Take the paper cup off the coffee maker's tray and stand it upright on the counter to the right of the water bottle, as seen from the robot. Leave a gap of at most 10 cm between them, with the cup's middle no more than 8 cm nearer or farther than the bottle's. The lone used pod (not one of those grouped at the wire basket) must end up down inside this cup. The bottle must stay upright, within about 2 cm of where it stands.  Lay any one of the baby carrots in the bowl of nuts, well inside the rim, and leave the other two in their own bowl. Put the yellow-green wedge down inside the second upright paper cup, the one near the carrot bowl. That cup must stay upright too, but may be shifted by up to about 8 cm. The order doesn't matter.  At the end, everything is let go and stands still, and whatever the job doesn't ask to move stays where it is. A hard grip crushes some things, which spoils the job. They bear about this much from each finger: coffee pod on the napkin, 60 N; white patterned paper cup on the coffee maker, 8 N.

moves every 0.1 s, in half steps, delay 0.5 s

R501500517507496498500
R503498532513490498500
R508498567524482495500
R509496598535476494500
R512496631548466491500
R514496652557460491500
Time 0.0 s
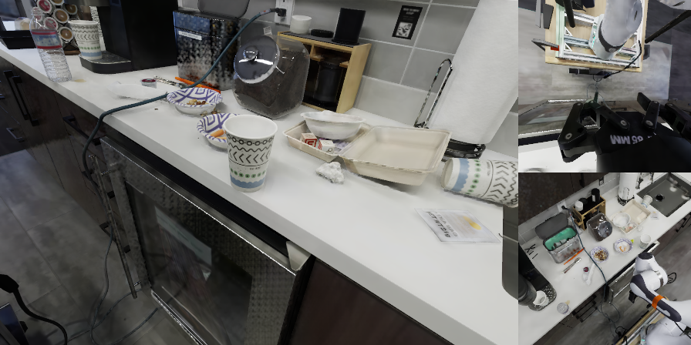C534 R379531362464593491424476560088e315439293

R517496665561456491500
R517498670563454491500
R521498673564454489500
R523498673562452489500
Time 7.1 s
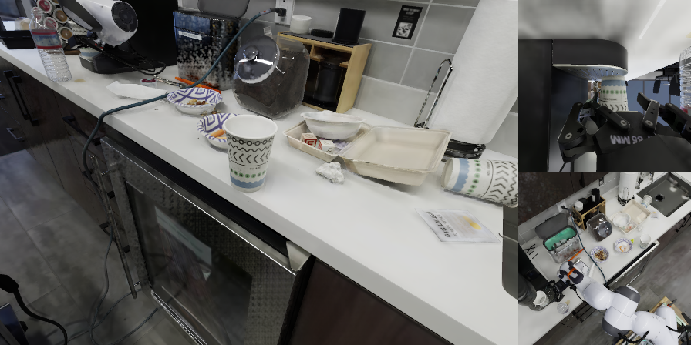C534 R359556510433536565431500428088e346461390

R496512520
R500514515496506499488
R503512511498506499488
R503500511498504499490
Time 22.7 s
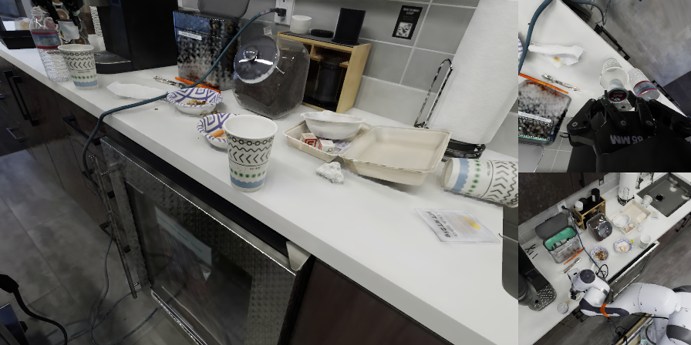C534 R375533462501594534400500504050e347429334

R503502503
R503516505
R504528507
R504548509
R501562511
R500568508
R496566505
R497552503
R497538503
R497522503
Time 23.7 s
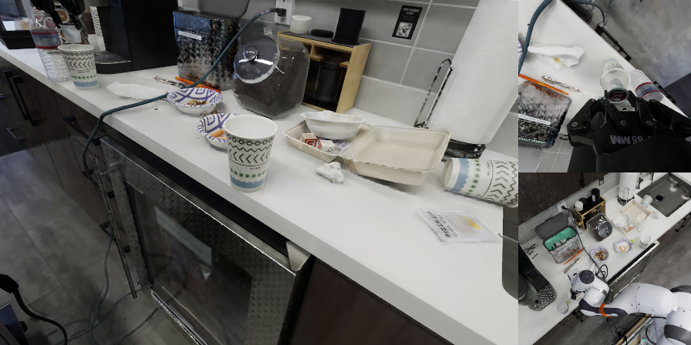C534 R376537462502594534400501504050e346430336

R497510503
R496504501503498503514
R496502501503498503507
R496502501503498503507
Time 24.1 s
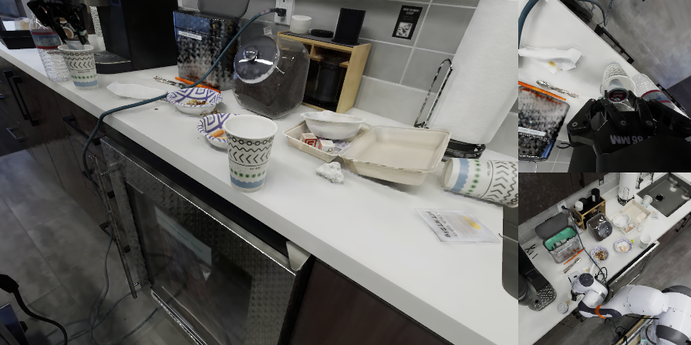C534 R376546463503594533400501505050e346431342

R496502501
R496484499
R498466499
R522452483500496500500
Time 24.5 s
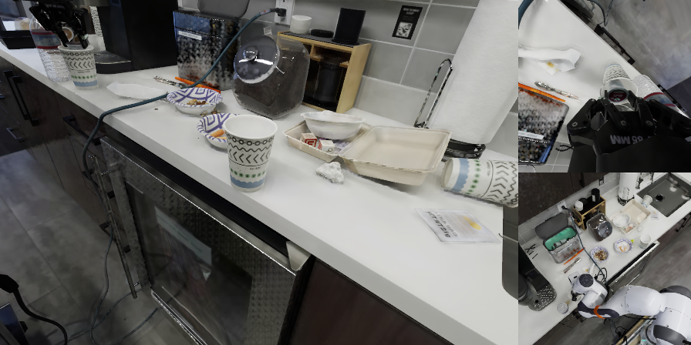C534 R376548463503594533400501505053e345431344

R545438467498494499500
R587452436492488500500
R621470412488484499500
R642488398487482496506
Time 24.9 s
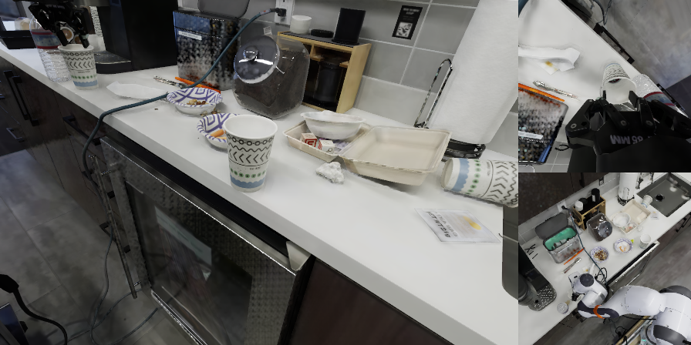C534 R376547463502594534400500504057e345431343

R648498393486480498506
R641504395486480498505
R635504400485480500500
R636504406485480500500
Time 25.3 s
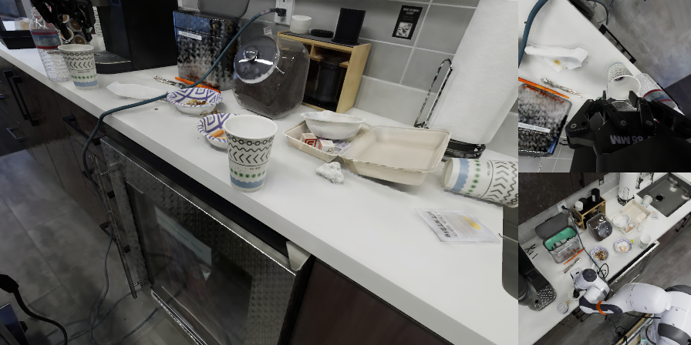C534 R383542460501594534400500501057e347430339

R637504409485480500500
R643508410485480500500
R647512411484480499500
R650516413484480499500
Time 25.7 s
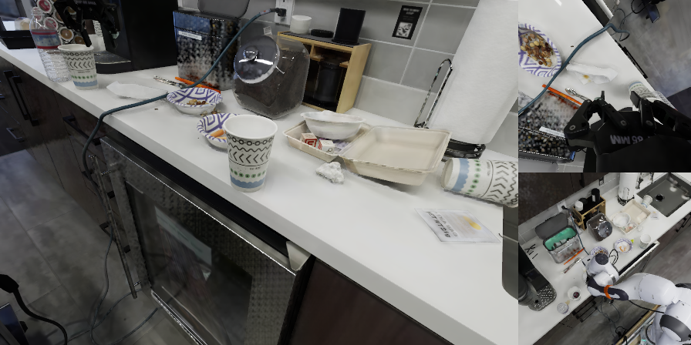C534 R406543444501596529400503492063e350430335

R652518413482480497500
R652518413482480499500
R652520413482480499500
R654520414484480499500
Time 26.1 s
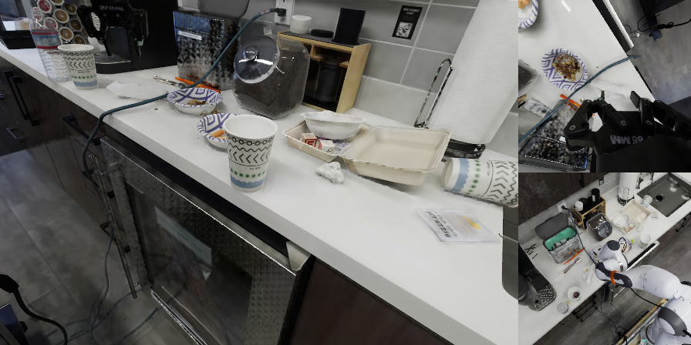C534 R426544429499597524402503483063e353431336

R656520414484480499500
R656522414483480501500
R656522414483480501500
R656524416482482503500
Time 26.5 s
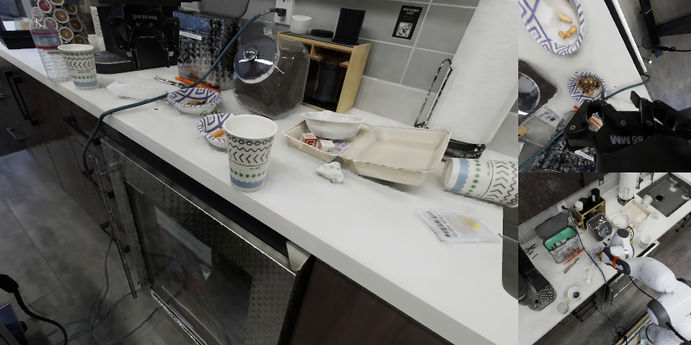C534 R448546415499598519404505473063e357433344

R655524418484482504500
R653526419484482504500
R650526421486482504500
R634524433488484505500
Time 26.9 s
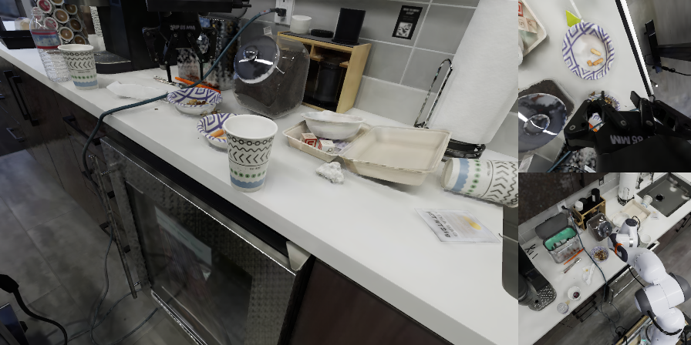C534 R470548401501599513407505464063e365439354

R619520443490486505500
R588516461494490505500
R565512475496494505500
R538506490498496506500
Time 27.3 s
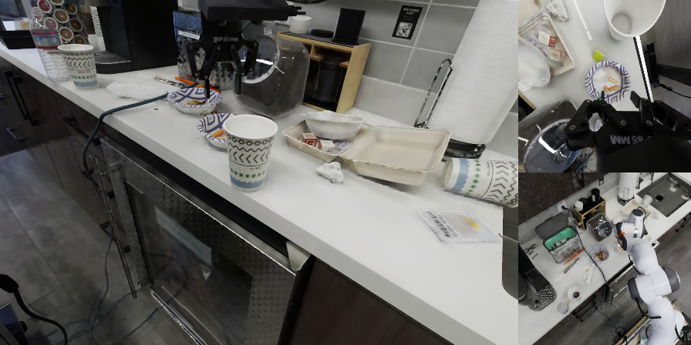C534 R492550386502600506411504455063e378449361

R521500500500498506500
R510498503502500507500
R504496501502502507500
R502498499502502507500
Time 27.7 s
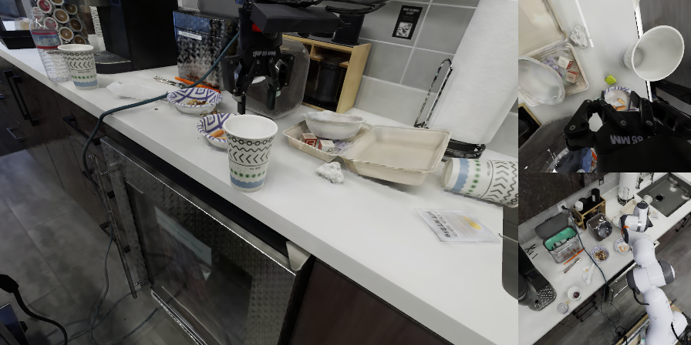C534 R508553377502600500414502448063e389459362

R501498496503504505500
R504498495503504505500
R503500497
hold
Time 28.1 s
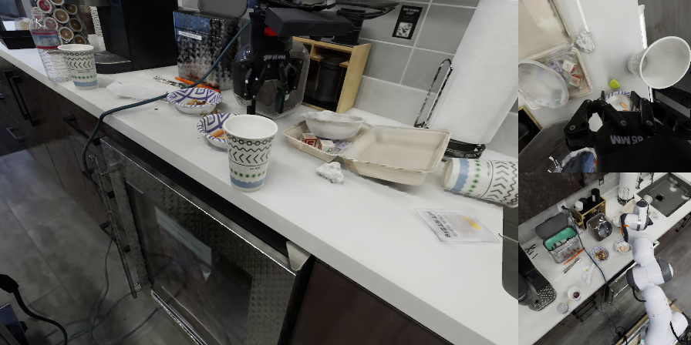C534 R511554376502600499416501446063e393462362

R501502504
R498502506
R497500503
hold
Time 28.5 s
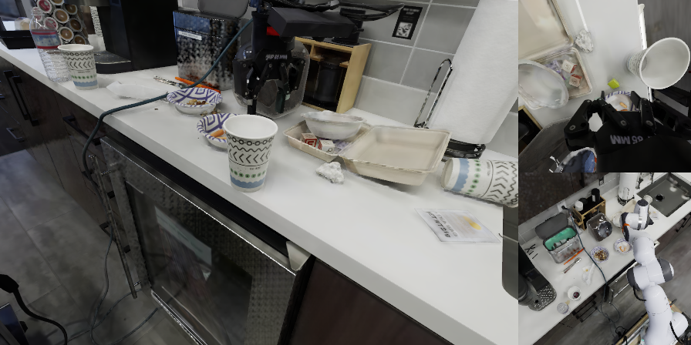C534 R511553376500600500415500447063e394463361

hold
hold
R499506496497506503489
R502514494496512505489
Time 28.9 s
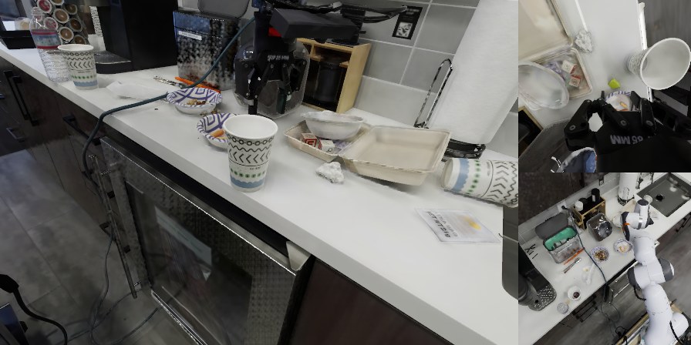C534 R512554376499600500415500447063e395464360

R505530489492524512492
R513546485491534516500
R518562482489532516500
R519574485492526512500
